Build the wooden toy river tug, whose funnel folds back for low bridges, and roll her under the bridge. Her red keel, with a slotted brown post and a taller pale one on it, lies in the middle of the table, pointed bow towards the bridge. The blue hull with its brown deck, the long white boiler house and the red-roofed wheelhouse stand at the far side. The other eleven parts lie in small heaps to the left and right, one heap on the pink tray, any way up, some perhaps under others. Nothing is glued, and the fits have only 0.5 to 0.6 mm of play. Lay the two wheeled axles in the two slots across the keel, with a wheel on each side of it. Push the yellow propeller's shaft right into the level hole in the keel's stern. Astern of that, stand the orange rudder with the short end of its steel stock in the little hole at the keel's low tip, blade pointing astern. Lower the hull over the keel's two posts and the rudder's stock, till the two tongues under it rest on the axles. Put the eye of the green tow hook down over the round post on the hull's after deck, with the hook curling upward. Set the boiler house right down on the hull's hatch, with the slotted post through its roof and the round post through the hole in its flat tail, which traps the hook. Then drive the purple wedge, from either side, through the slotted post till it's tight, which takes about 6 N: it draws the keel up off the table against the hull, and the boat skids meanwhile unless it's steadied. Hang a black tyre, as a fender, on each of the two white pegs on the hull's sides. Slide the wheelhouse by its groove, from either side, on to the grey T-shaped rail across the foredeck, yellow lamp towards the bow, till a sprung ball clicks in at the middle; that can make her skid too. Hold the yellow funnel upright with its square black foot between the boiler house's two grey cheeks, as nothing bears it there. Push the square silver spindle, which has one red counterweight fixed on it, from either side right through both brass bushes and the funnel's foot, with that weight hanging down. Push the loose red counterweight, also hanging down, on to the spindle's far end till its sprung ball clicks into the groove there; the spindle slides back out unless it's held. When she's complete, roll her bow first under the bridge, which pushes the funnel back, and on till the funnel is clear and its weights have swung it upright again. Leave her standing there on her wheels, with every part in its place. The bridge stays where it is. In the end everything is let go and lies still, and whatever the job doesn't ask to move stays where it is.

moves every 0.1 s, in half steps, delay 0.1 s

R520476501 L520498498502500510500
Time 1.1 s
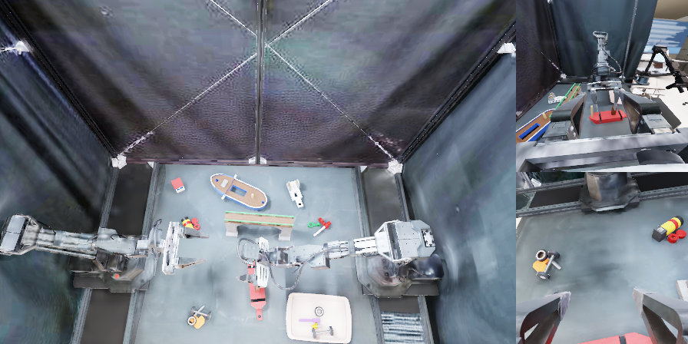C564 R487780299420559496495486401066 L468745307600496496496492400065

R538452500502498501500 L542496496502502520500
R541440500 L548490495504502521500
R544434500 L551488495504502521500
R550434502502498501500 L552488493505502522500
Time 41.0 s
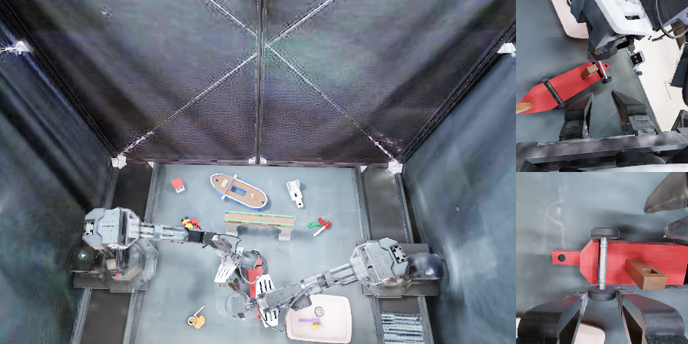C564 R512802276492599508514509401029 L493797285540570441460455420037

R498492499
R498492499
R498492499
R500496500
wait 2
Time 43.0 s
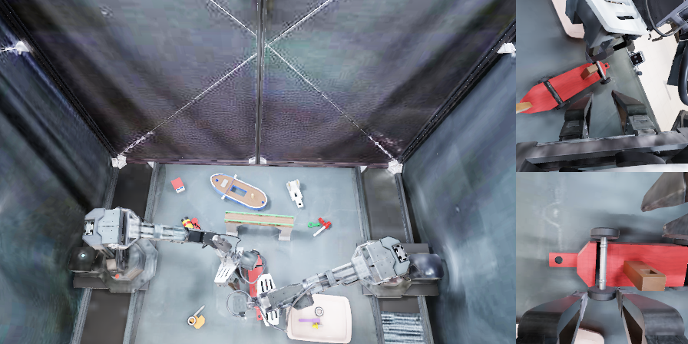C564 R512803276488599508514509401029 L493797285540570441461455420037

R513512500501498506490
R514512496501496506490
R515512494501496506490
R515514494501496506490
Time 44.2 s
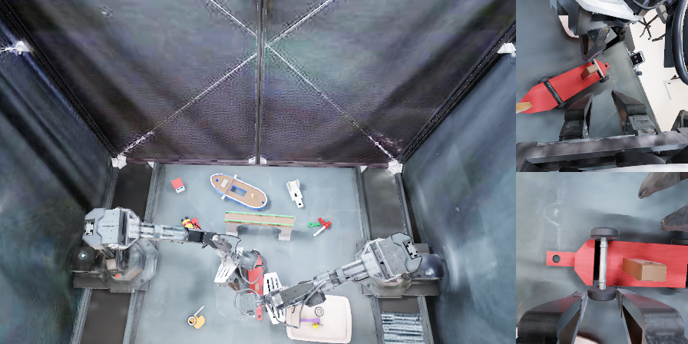C564 R513804277475597506515510402029 L493797285540570441461455420037

R509510495
R508508496
R505506497
R503506500
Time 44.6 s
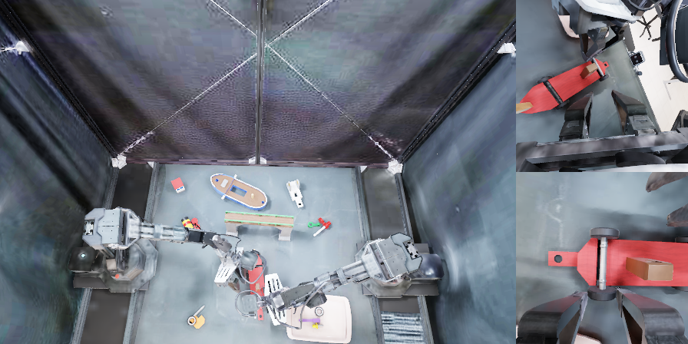C564 R514805276476597506516510402029 L493797285540570441461455420037

R502504501
R502504501
R502504501
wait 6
R500502500
R502506501500502503490
R500506500
hold
R501504498
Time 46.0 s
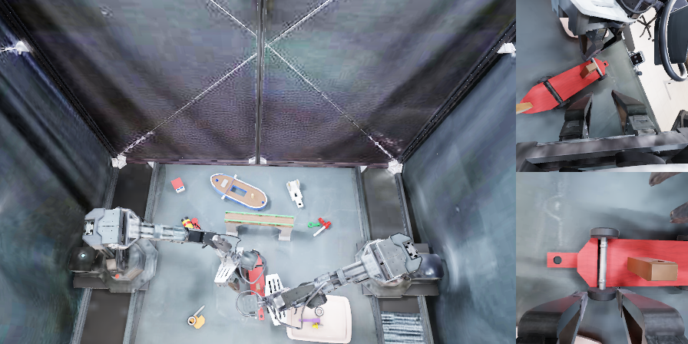C564 R514806276476597506515510402029 L493797285540570441461455420037

R501504496
R500504497
R500504497
R500506500
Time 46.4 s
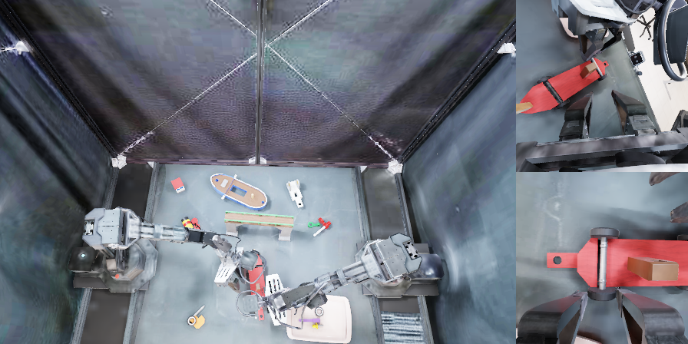C564 R514807276475597506515510402029 L493797285540570441461455420037

R502508501
R502508501
R502508501
R500508500
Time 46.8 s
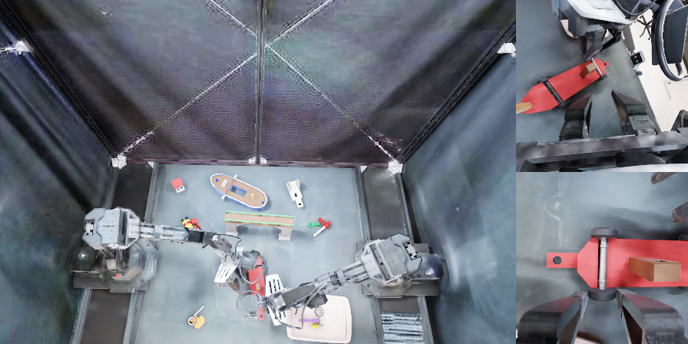C564 R514807276475597506515510402029 L493797285540570441461455420037

R500508500
R500512500499500502490
R500514500
R500516500
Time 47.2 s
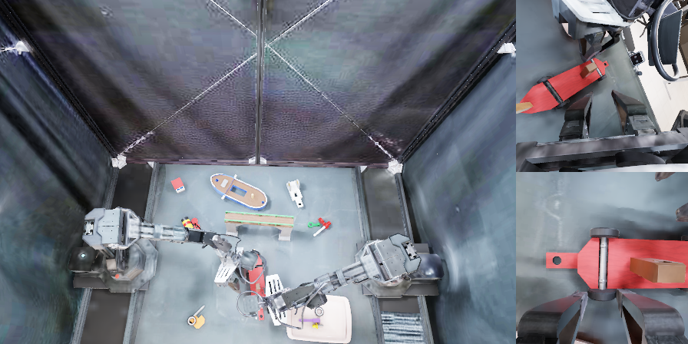C564 R514809276475597506515510402029 L493797285540570441461455420037

R500514500500500503490
R500510500
R499506502
R502506501
